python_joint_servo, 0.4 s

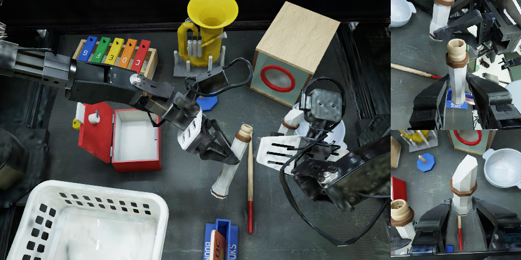R joints 28 2 20 -38 88 139, -26 -146 178, 68 6 -73, -11 -98 -19, 31. L joints 4 7 25 -91 24 57, -57 -51 186, -38 -80 -46, -75 -3 66, 24. Camera -296 21 770, 45 -1 -89, -2 -100 -1
right.servo_j([0.491, 0.034, 0.345, -0.670, 1.535, 2.422])
right.gripper.move(0.031)
left.servo_j([0.077, 0.119, 0.430, -1.581, 0.424, 0.988])
left.gripper.move(0.024)

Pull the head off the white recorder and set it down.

right.servo_j([0.564, 0.121, 0.401, -0.702, 1.544, 2.500])
right.gripper.move(0.000)
left.gripper.move(0.000)
